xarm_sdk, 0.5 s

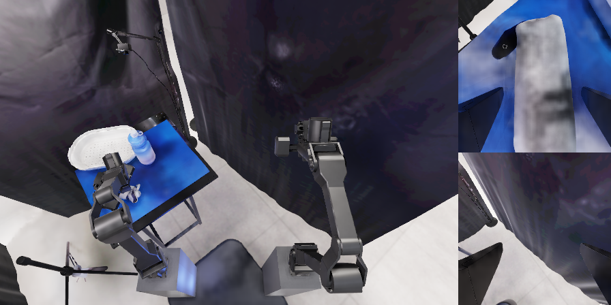R 349 -245 288, 77 1 -64, 0 -100 -2, 85. L 296 461 33, 20 48 -85, 97 -22 10, 86. Camera -128 -12 951, 55 0 -84, -1 -100 -1
right.set_servo_cartesian([348.8, -245.3, 287.6, -178.6, -49.9, -0.8])
right.set_gripper_position(845)
left.set_servo_cartesian([296.4, 461.3, 32.5, 173.3, -30.7, 80.4])
left.set_gripper_position(847)

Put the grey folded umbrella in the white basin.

right.set_servo_cartesian([348.8, -245.3, 287.6, -178.5, -49.8, -0.8])
left.set_servo_cartesian([296.8, 460.3, 28.7, 173.6, -30.7, 80.2])
left.set_gripper_position(454)
